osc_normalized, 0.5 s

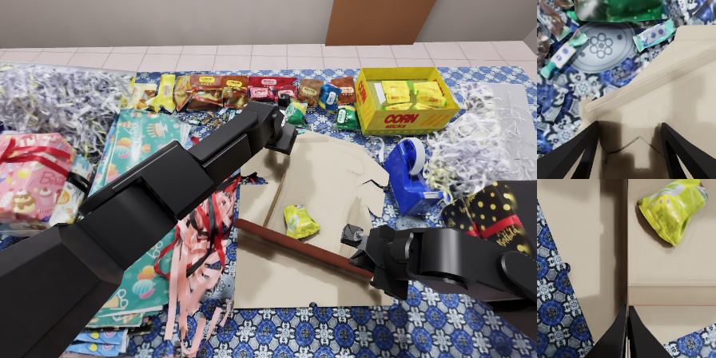R 312 -143 79, 15 41 -90, 93 -36 -1, 2. L 635 -7 24, 26 -26 -93, -41 -90 14, 60. Base. Camera 220 24 558, 50 0 -87, 0 -100 0

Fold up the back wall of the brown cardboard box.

[0.000, -0.001, 0.000, -0.001, 0.001, -0.001, 1.00, -0.012, 0.004, 0.023, 0.005, 0.009, 0.006, -0.19, 0.000, 0.000, 0.000]
